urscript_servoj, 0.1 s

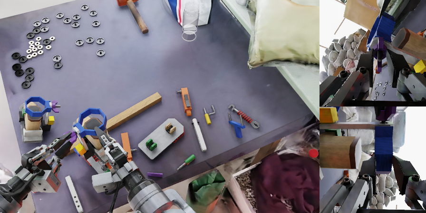R joints -63 81 -10 117 -99 -27 -25, 519 26 322, 98 21 -2, 1 4 100, 24. L joints 6 -25 52 -98 2 -32 -8, 535 93 321, 48 -87 -5, -39 -17 -90, 19. Camera 107 52 1030, 50 -23 -84, -42 -91 0
servoj([-1.1046, 1.4061, -0.1775, 2.0421, -1.7195, -0.4796, -0.4347]) # right
rq_move(194) # right
servoj([0.0963, -0.4337, 0.9018, -1.7166, 0.0427, -0.5654, -0.1410]) # left
rq_move(205) # left

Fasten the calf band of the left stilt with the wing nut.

rq_move(229) # right
servoj([0.1216, -0.4389, 0.8896, -1.7163, 0.2480, -0.5234, -0.2702]) # left
rq_move(240) # left
